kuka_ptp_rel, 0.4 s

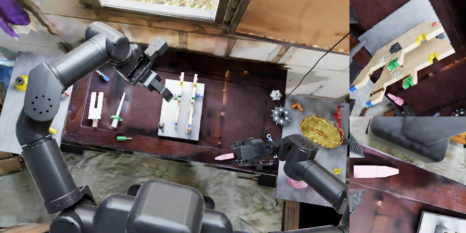R joints 98 -107 -58 -110 -16 -1 43, 288 -233 54, -13 48 -87, 95 32 3, 45. L joints 67 149 60 -76 138 70 -2, 434 83 254, -19 -45 -87, -44 -75 48, 94. Camera 148 -8 1376, 19 3 -98, 16 -99 0

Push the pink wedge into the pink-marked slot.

R: PTP_REL {A1 2.12, A2 -3.00, A3 0.47, A4 1.60, A5 -0.15, A6 0.53, A7 -2.92}
R: GRIP(43.7)
